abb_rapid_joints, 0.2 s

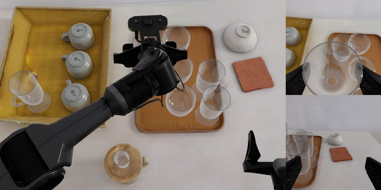R joints -3 2 0 -1 15 -1, 187 -308 203, 98 -4 -21, -3 -100 3, 100. L joints -53 117 -109 44 63 -68, 407 -25 234, 69 5 -72, 5 -100 -2, 70. Camera 12 -9 863, 40 0 -92, -2 -100 -1
T_ROB_R: MoveAbsJ [-2.9,1.9,0.0,-0.6,14.5,-1.3], vmax, fine, tool0;
T_ROB_R: g_MoveTo 99.8;
T_ROB_L: MoveAbsJ [-52.8,116.5,-109.1,43.6,63.1,-68.1], vmax, fine, tool0;
T_ROB_L: g_MoveTo 70.2;

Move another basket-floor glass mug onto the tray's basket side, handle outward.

T_ROB_L: MoveAbsJ [-54.7,118.1,-108.6,49.9,63.8,-76.4], vmax, fine, tool0;
T_ROB_L: g_MoveTo 52.1;
